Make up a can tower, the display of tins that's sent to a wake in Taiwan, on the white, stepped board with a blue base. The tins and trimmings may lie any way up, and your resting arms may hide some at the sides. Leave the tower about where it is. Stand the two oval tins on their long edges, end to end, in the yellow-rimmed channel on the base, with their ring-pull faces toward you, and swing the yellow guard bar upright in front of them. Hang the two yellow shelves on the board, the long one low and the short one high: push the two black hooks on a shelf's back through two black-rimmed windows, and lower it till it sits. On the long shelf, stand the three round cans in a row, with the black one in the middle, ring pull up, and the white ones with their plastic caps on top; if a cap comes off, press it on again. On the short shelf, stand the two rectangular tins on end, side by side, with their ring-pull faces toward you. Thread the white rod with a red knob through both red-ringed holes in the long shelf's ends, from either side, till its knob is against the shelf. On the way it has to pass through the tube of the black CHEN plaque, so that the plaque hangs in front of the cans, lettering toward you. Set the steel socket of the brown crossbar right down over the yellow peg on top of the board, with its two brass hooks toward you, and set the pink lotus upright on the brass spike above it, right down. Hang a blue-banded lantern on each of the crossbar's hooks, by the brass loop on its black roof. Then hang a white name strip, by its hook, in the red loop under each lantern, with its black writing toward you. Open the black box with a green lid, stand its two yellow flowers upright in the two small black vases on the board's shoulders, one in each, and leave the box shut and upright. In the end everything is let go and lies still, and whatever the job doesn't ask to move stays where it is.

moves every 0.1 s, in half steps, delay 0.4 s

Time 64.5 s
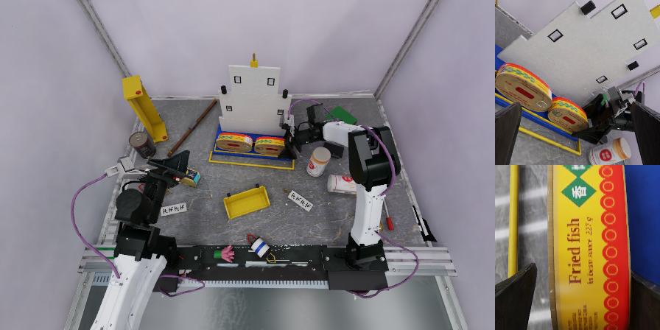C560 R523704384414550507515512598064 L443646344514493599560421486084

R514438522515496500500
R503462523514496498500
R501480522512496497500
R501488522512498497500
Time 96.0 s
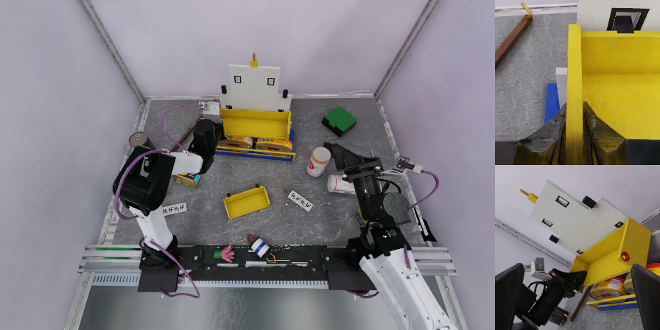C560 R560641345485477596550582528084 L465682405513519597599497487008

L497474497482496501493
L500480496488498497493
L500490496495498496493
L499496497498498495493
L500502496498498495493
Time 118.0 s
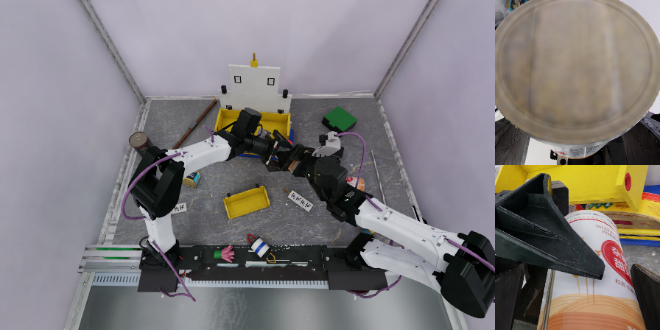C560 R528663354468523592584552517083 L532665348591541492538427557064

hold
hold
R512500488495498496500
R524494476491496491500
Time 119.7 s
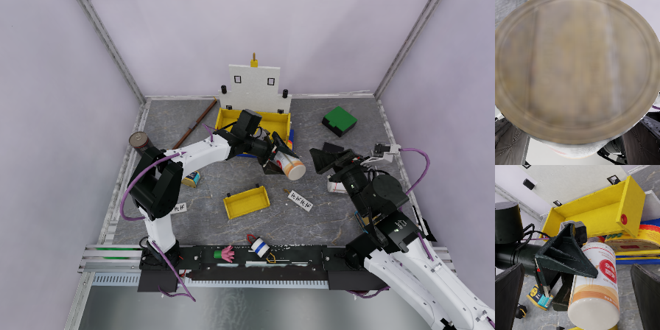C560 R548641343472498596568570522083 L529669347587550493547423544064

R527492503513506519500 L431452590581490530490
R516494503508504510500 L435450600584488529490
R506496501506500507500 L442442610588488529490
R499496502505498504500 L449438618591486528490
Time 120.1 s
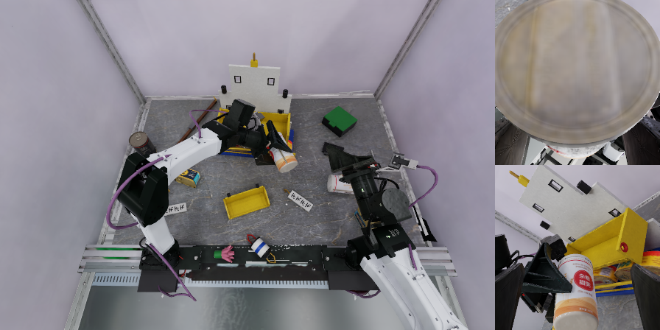C560 R557641345482482597555580525083 L522664353582556510555418515064

L456432623593486527490
L470436625594486525490
L481440625594488525490
R499504502 L488444624592488524490
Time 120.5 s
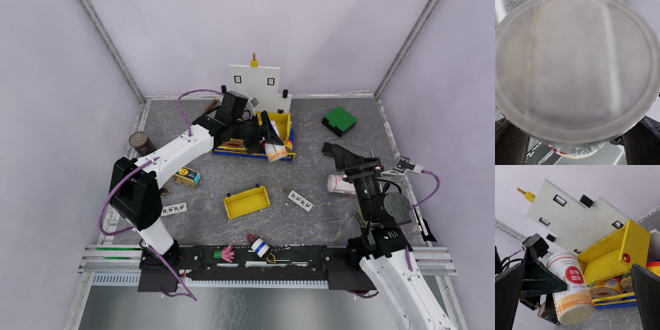C560 R560640345486478596551582526083 L515661362575559529564424488064

L494452620591486526490
L504460618591486528490
L514472611589484527490
L520488601584484527490
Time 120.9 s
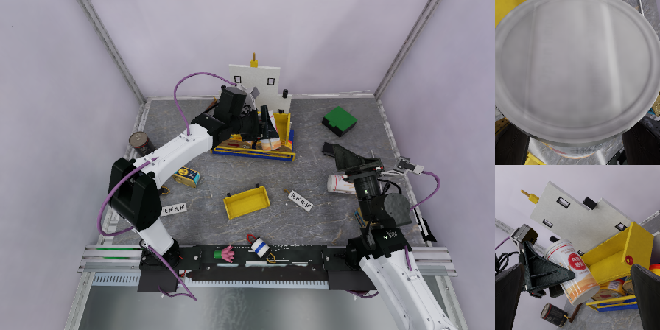C560 R560640345486476596550582528083 L512660373568556547573441464064

L519498594580484527490
L517502580573484524490
L516498571568486520490
L513500559555488514490
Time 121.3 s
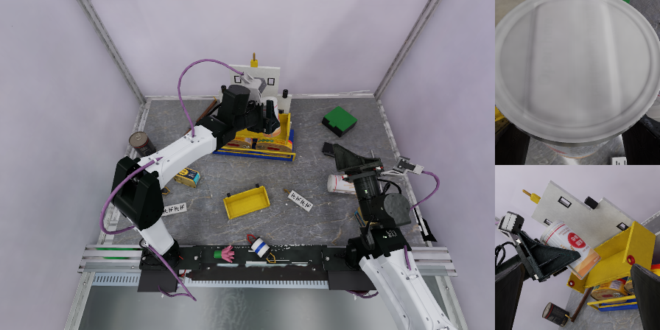C560 R560640345485476596550582529083 L514656384564542564577467445064

L510504551544488509490
L504510550528488502490
L498516549512488497490
L493504545510486493490
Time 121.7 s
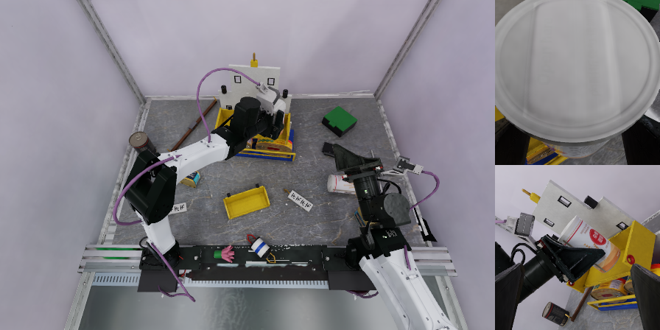C560 R560640345485476596550582529083 L519663389562534571577493437064

L491490540510486493490
L491474540512486492490
L489468539515484491490
L489468539515484491490
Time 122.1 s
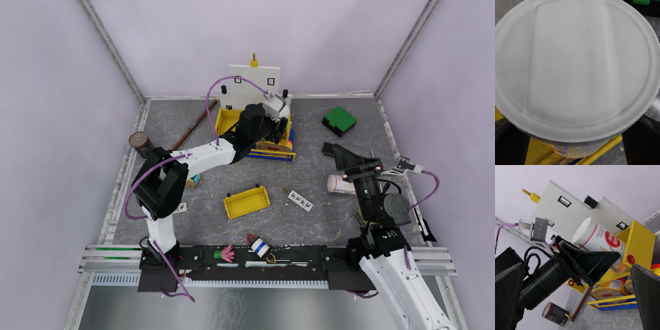C560 R560640345485476596550582529083 L522670390562532571575500434064

L488466541515484491490
L489468539513484491490
L489474534511486494490
L490476526509488495490
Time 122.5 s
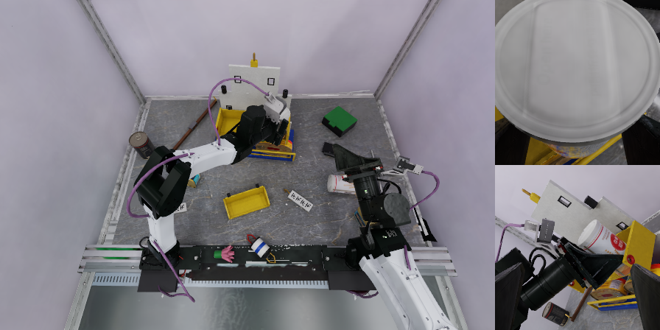C560 R560640345485476596550582528083 L522671390563533571575500434064

L494478517506492496490
L500478509504498495490
L505484504
L504494500
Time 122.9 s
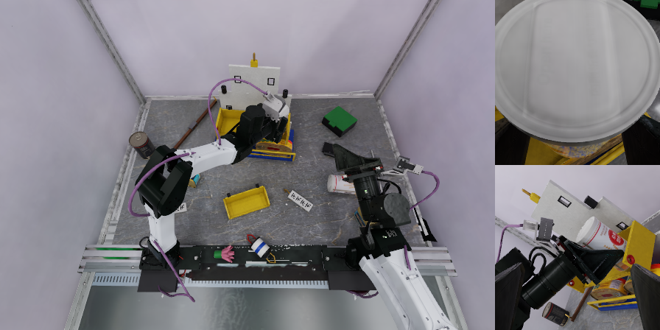C560 R560640345485476596550582528083 L521670393560529575578501437064

L502502496
L502506495
L502506495
L502506495
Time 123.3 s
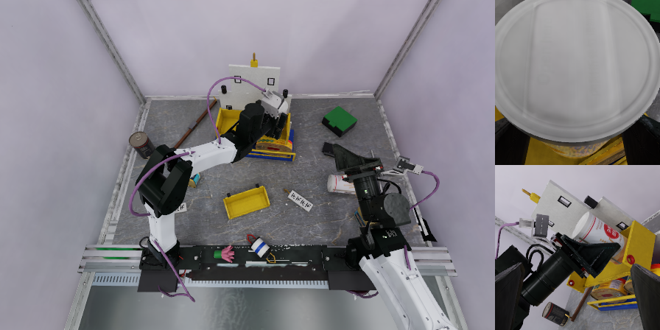C560 R560640345485476596550582528083 L521667396558526577580502440064

L501506494
L500506496
L499506497
L499506497
L497506497
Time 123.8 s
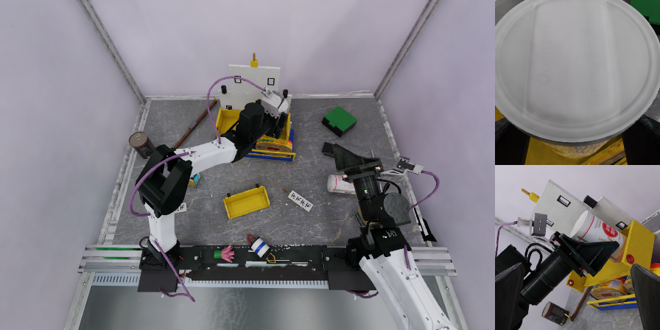C560 R560640345485476596550582528083 L521667396559525577579501439064

L496506498
L500514500499500497490
L501522503501502494490
L503522512502502495490
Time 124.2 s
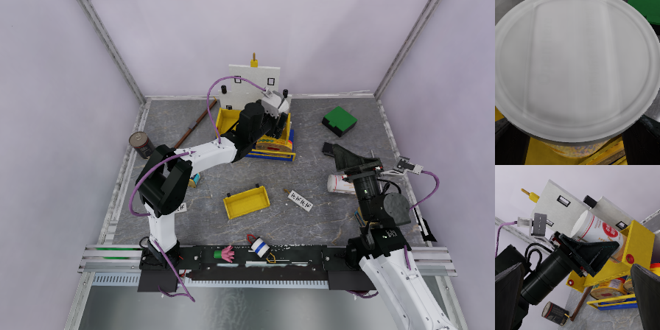C560 R560640345485476596550582528083 L521667395559525576579501439064

L506526520504502495490
L502544516502500501490
L499554508498498504490
L501536503
L500520500
L498512499
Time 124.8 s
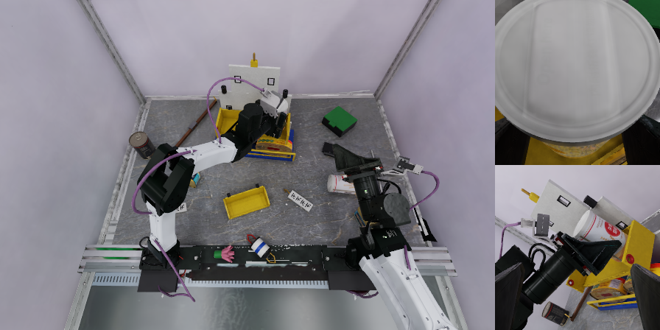C560 R560640345485476596550582528083 L521669397560524576579500438064

L498510499
L498512499
L499514497
L499514497
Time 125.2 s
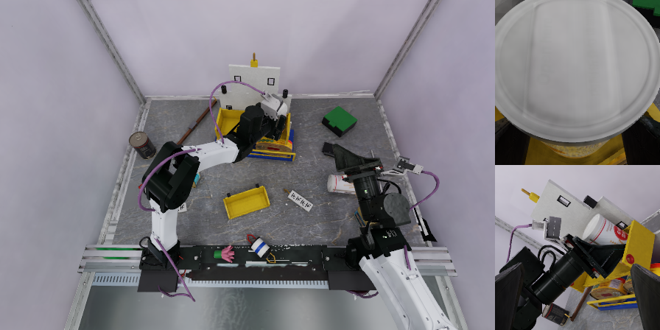C560 R560640345485476596550582528083 L521673398559526576579500439064

L498512499
L498508499
hold
hold
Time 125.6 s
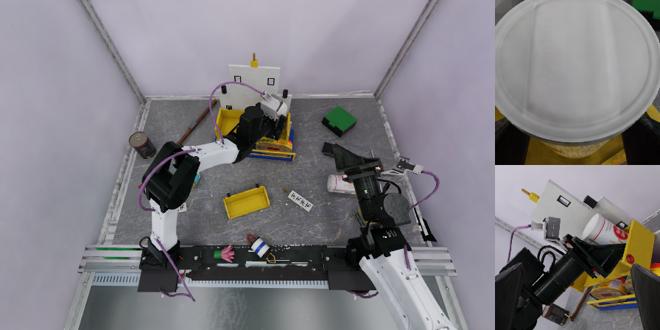C560 R560640345485476596550582528083 L521673398560525576579500439064

hold
hold
R496502500498498499500 L501498498500502500514
R492504499496494498500 L501498498500502500509
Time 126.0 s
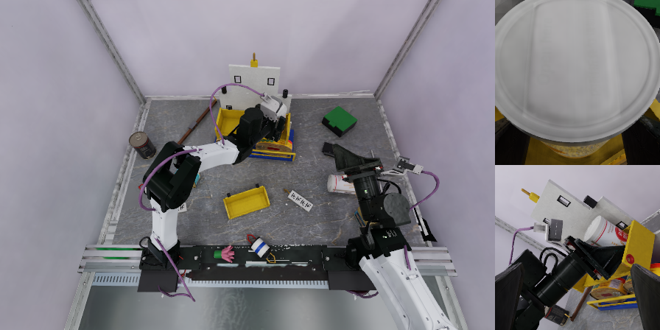C560 R560640345485476596550582528083 L521675398559525577579500439064

R486510496495488487500 L493486486503502499508
R480516491492480474500 L480492467497502501500
R481520489490474465500 L465500442491500505500
R480520487490468458500 L452500426489498504500
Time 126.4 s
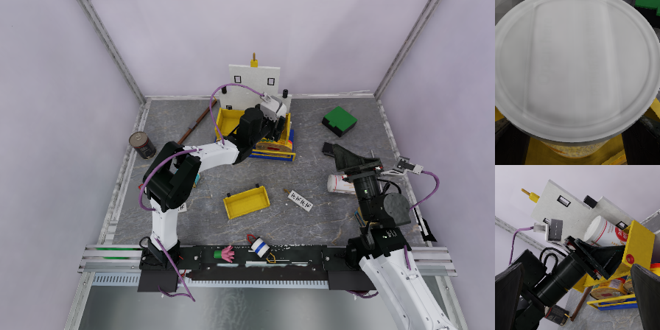C560 R560640345485476596550582528083 L521674398559523577579500439068

R481514483492464455500 L433484430483486488500
R479514479492460450500 L415476435478474475500
R481522478489456442500 L407476434474470464500
R484526477488454438500 L402478436473470462500
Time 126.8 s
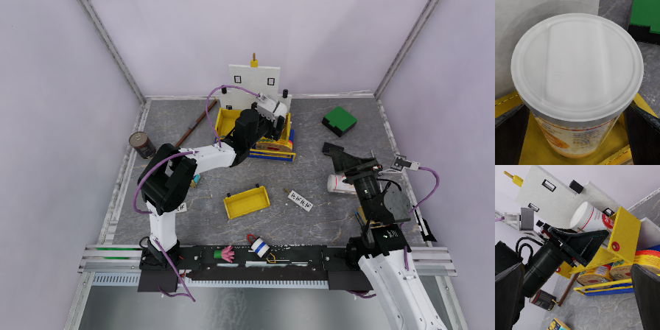C560 R560646345479484596556579525083 L519668396560517578580500439072

R491528476488454433500 L401484433473472462500
R495532476486454433500 L394492437475472463500
R500532476485454432500 L389502439473472464500
R504532476485458432500 L387512438473474464500
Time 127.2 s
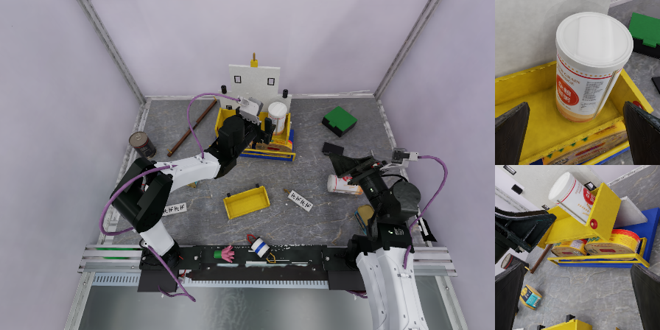C560 R562650344466497594569568527083 L508659386554509583584488447072

R508536477484458429500 L388524437470476465500
R512540477482460428500 L386538436467476466500
R517538477482462428500 L388546437468478464500
R522538479480462427500 L390554437466480463500
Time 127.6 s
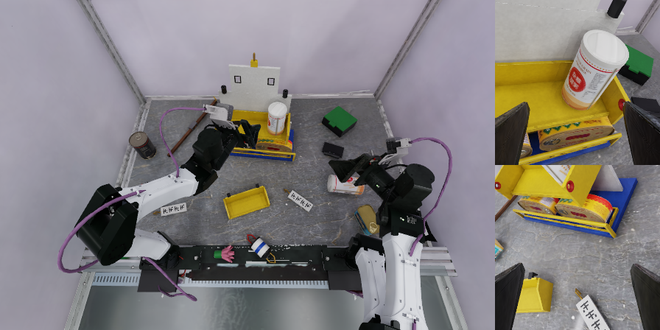C560 R564655343454519587581548533083 L493648376545499589584467457072

R522536479481462426500 L395564435466484463500
R526532481481462426500 L402568436465486460500
R527530484480462427500 L412572438467490461500
R531528485480464427500 L423580446468494464500
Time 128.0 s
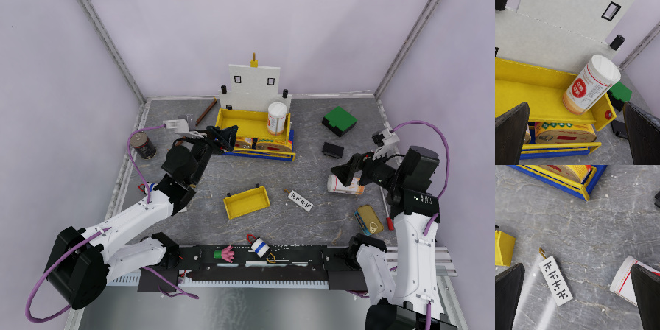C560 R567660342451543576587525543083 L475639365534488593577447465072

R532524488480464427500 L438590457468498468500
R533522491482464428500 L450594469467500472500
R534522493482466428500 L464588482471500482500
R535520496482466428500 L471580491474498490500
